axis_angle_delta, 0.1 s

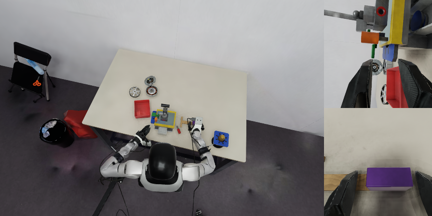R 389 -223 20, 86 -8 -50, -10 -100 -1, 74. L 295 103 102, 81 -57 -8, -13 -6 -99, 30. Camera -149 8 1193, 48 1 -88, 6 -100 2

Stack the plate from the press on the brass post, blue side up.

right position: -0.4 0.1 2.3; rotation: -0.63 -0.21 0.75 0.3; gripper: 7.5
left position: 2.0 1.0 -2.3; rotation: 0.37 -0.88 -0.29 8.9; gripper: 2.8
